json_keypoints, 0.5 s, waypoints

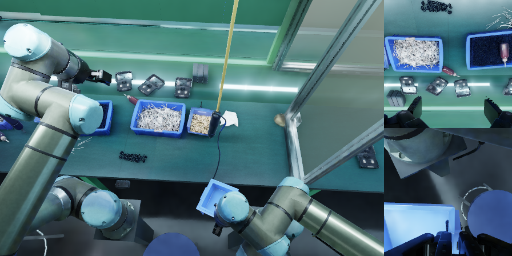R 7 -107 103, 5 -1 -100, -91 42 -5, 7. L 372 354 422, 48 -2 -88, 3 100 -1, 87. Camera -140 8 1002, 51 1 -86, 5 -100 1
{"right": {"points": [0.3, -105.4, 222.4, 18.8, -112.6, 103.3, -5.8, -101.2, 101.9]}, "left": {"points": [315.4, 356.7, 527.6, 374.2, 407.6, 421.7, 370.8, 300.6, 422.5]}}

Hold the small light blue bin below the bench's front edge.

{"right": {"points": [32.2, -49.9, 172.5, 30.0, -45.5, 52.1, 11.2, -39.1, 54.4]}}
